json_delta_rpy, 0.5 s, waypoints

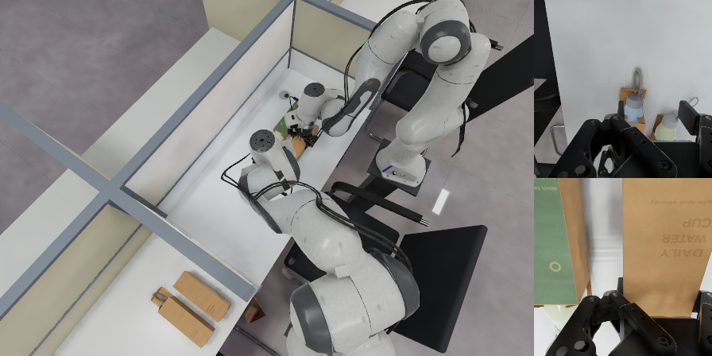R 403 -233 46, -1 9 -100, -100 7 1, 67. L 417 2 194, 0 -19 -98, 100 4 0, 66. Camera 223 363 1166, 19 -31 -93, -86 -52 0

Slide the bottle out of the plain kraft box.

{"right": {"position": {"x": -1.7, "y": -1.0, "z": -8.0}, "rotation": {"roll": 8.1, "pitch": -1.2, "yaw": 0.0}}, "left": {"position": {"x": -2.5, "y": -54.0, "z": -65.0}, "rotation": {"roll": -0.8, "pitch": -0.2, "yaw": -1.4}}}
